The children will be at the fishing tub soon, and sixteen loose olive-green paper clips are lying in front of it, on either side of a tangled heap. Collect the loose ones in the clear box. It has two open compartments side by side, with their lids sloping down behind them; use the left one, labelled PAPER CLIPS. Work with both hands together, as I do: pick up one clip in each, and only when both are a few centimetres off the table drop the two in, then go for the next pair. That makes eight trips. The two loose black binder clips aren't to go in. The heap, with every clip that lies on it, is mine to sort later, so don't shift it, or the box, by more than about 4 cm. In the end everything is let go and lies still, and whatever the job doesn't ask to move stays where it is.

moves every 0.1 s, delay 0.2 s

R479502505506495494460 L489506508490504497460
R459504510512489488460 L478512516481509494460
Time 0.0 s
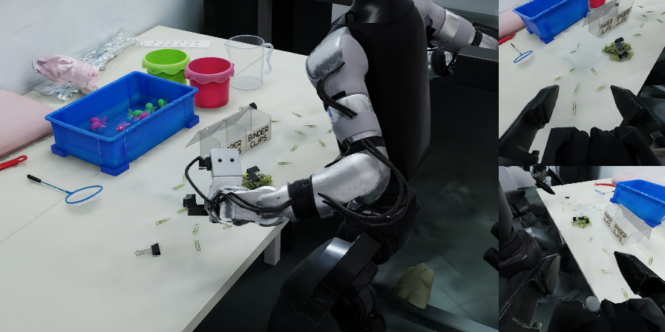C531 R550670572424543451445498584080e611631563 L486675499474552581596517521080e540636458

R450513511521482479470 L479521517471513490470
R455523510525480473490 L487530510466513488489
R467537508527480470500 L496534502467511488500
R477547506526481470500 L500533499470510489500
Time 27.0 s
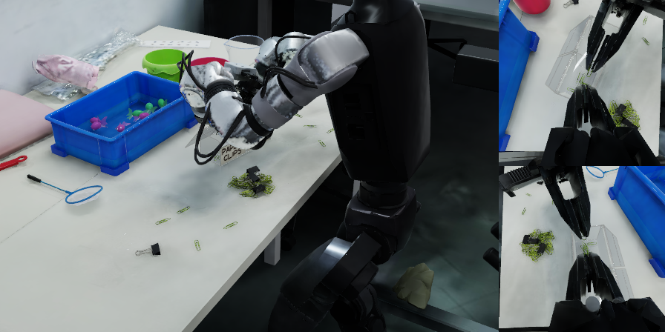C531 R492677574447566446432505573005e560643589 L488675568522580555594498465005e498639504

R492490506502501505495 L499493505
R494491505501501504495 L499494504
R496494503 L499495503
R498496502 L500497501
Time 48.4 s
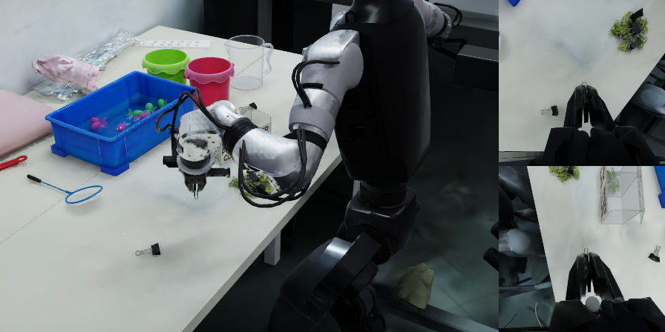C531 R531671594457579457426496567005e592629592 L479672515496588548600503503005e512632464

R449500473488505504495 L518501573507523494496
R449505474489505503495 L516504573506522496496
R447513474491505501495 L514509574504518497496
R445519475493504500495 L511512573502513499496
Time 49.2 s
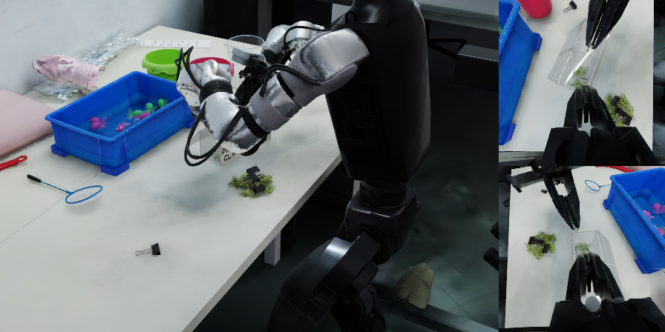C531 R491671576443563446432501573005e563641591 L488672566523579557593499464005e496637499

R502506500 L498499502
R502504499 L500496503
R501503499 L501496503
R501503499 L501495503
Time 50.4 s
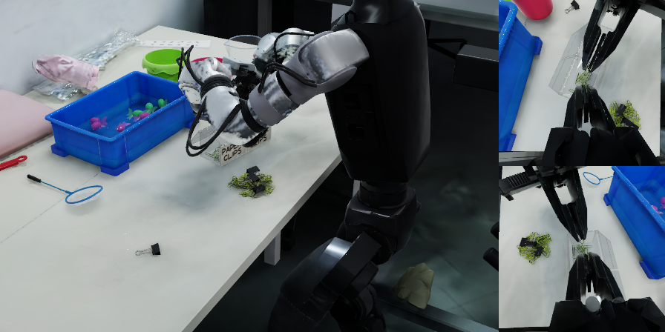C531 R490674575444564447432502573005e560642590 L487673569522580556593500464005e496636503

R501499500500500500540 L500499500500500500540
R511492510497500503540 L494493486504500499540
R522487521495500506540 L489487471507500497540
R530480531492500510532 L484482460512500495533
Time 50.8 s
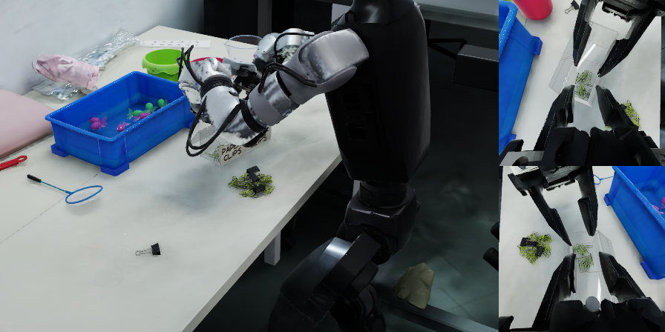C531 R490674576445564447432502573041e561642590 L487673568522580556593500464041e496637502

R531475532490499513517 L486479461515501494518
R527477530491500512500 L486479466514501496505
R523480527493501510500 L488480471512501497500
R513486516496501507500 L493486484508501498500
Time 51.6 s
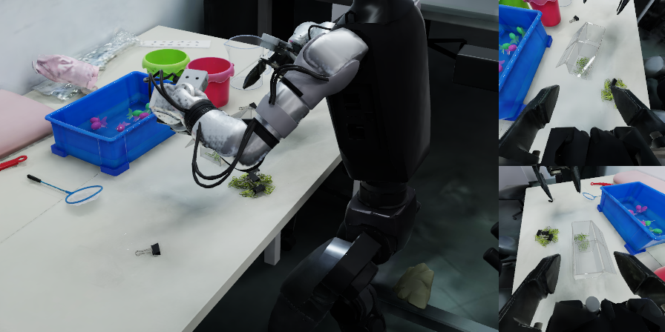C531 R506667590436548440432501573079e575639592 L480666549527567569593501463080e498636483

R500497503
R500497502
R499498501
hold
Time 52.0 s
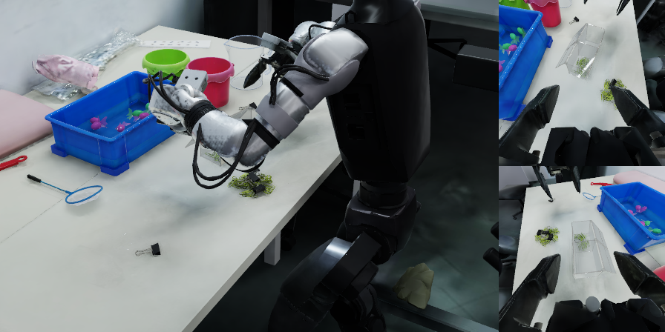C531 R506667590436548440432501573079e575639593 L480666548527566570593500464080e498636483

hold
hold
hold
hold
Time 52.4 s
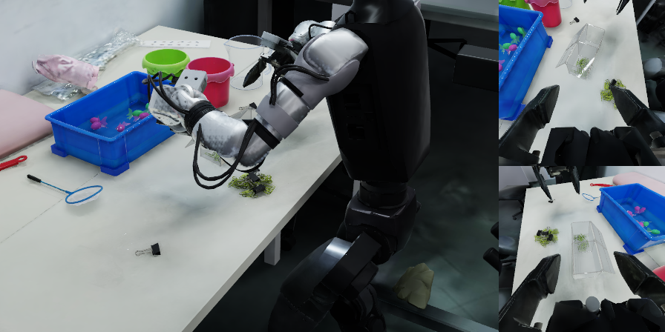C531 R505666591436548440432501573079e575639593 L480666548527566570593500464080e498636483

hold
hold
hold
hold
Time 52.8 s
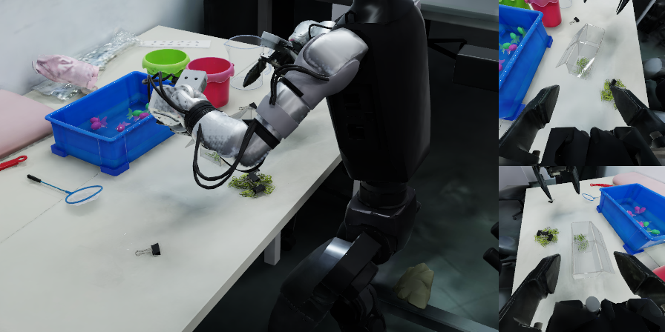C531 R505666591436548440432501573079e575639593 L480666548527566570593500464080e498636483

hold
hold
hold
hold
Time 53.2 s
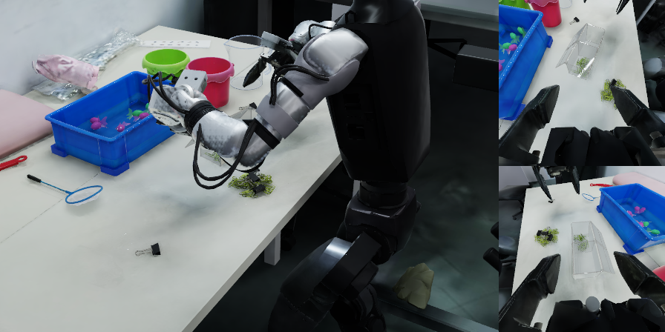C531 R505666591436548440432501573079e575639593 L480666548527566570593500464080e498636483

hold
hold
hold
hold
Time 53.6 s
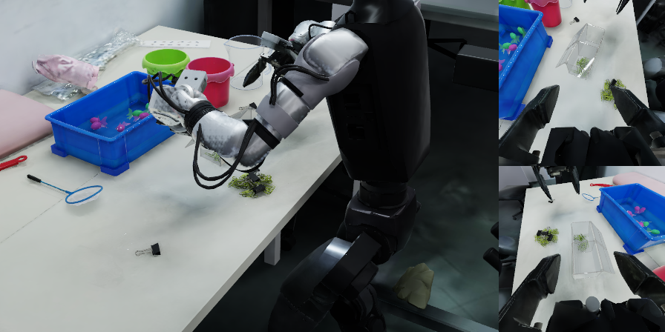C531 R505666591436548440432501573079e575639593 L480666548527566570593500464080e498636483

done
